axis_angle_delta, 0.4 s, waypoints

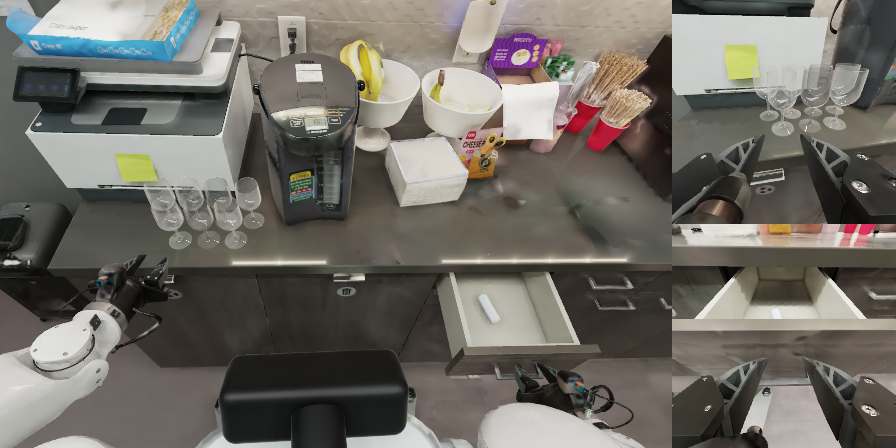R 234 -473 -80, 81 -3 -59, -3 -100 1, 43. L 432 338 72, 93 -14 -35, -15 -99 0, 44. Camera -5 1 756, 61 -6 -79, -5 -100 4

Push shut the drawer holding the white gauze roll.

right position: 1.0 0.1 0.1; rotation: 0.62 -0.75 0.23 0.3; gripper: 4.4
left position: 0.0 0.0 0.0; rotation: 0.55 -0.05 -0.83 0.1
